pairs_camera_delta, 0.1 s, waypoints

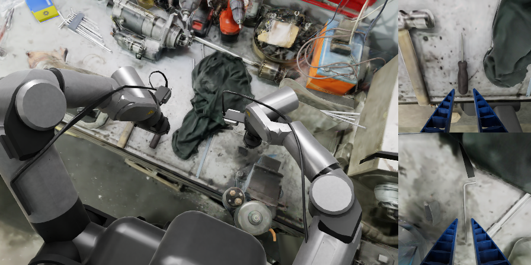R 183 16 1007, -1 28 96, 35 -90 26, 22. L -143 -2 959, 3 28 96, 93 35 -14, 30. Camera 996, 0 -27 -96

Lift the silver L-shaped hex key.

R: position x=+1 y=+0 z=+5 rotation rx=+0.1 ry=+0.3 rz=-0.5 grip=+1 | L: position x=-1 y=+0 z=+0 rotation rx=+0.0 ry=+0.1 rz=-0.1
